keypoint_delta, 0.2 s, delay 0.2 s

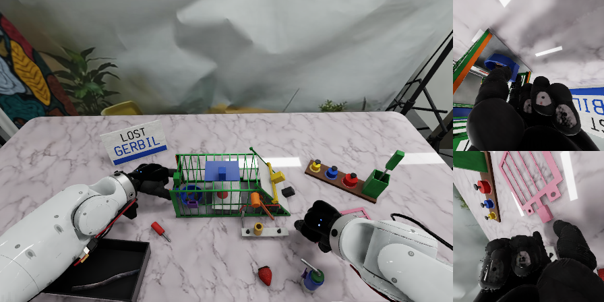R 234 561 250, 22 97 0, 42 -10 -90, 39, tips -7 -123 199, -10 -177 196, 4 -124 127, 12 -119 122, 28 -129 114. L -138 566 375, 71 70 -11, 2 13 99, 9, tips -18 145 181, -22 165 179, -11 135 117, 3 131 110, 8 131 91. Camera 615, 1 73 69, 100 -1 0

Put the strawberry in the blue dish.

R478482508476506479519494502t500500500 L428490491500499495501502513t500500500
